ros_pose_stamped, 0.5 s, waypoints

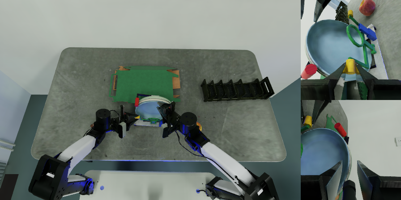R 349 -34 220, 71 66 -25, 35 -2 94, 26. L 325 75 128, 42 -84 -35, -60 3 -80, 16. Camera 15 13 959, 44 -1 -90, 2 -100 2
right_pose: {position: {x: 0.3487, y: -0.0343, z: 0.2202}, orientation: {x: 0.406, y: 0.680, z: 0.586, w: 0.171}}
right_gripper: {position: 0.0255}
left_pose: {position: {x: 0.3247, y: 0.0754, z: 0.1278}, orientation: {x: 0.401, y: -0.717, z: 0.570, w: 0.024}}
left_gripper: {position: 0.0159}

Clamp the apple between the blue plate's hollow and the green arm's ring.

right_pose: {position: {x: 0.3123, y: -0.0866, z: 0.2176}, orientation: {x: 0.441, y: 0.671, z: 0.574, w: 0.159}}
right_gripper: {position: 0.0303}
left_pose: {position: {x: 0.3239, y: 0.0752, z: 0.1278}, orientation: {x: 0.402, y: -0.717, z: 0.569, w: 0.027}}
left_gripper: {position: 0.0000}
